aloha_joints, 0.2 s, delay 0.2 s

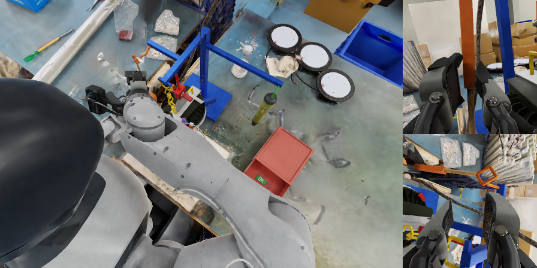R joints 47 -64 -8 -120 -24 -5 37, 350 135 483, 48 74 -47, 52 19 83, 32. L joints 106 -74 -83 -108 84 4 38, 409 221 272, 86 -20 47, -16 -98 -13, 13. Camera 190 -218 992, 25 18 -95, 58 -81 0
[1.847, -1.289, -1.440, -1.881, 1.473, 0.065, 0.663, 0.10, 0.817, -1.115, -0.138, -2.096, -0.421, -0.096, 0.647, 0.27]

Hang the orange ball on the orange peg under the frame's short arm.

[1.774, -1.311, -1.421, -1.808, 1.494, 0.077, 0.686, 0.00, 0.817, -1.114, -0.138, -2.096, -0.421, -0.096, 0.646, 0.27]
